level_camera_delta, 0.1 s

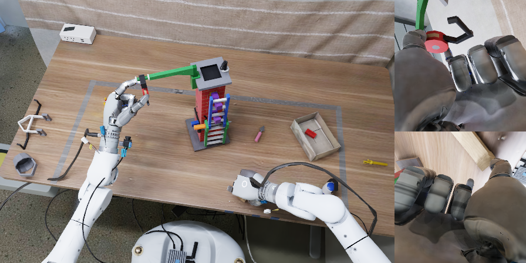R 157 1059 335, 19 95 26, 78 2 -62, 41, tips -53 -137 235, -49 -187 235, -20 -143 134, 1 -143 131, 21 -149 124. L -151 770 550, 92 -27 27, -28 1 96, 35, tips -67 143 219, -67 190 220, -32 149 122, -11 151 120, 9 156 112. Camera 1116, 0 88 48, 100 0 0

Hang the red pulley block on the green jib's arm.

R500500500500500500503t500500500i500500500m500500500 L500500500500500500510i500500500
